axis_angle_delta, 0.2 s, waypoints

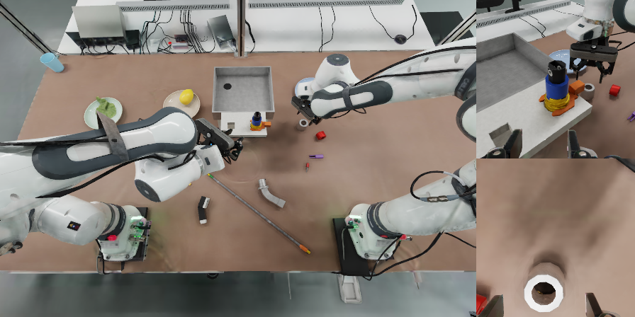R 473 -301 87, -1 0 -100, 79 62 -1, 74. L 259 33 318, 66 -54 -53, -63 -78 0, 42. Camera -54 20 937, 35 1 -94, -1 -100 -1

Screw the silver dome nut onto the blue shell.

right position: -0.1 -0.6 -1.1; rotation: 0.12 -0.68 0.72 1.5; gripper: 7.4
left position: 0.0 0.0 0.0; gripper: 4.2
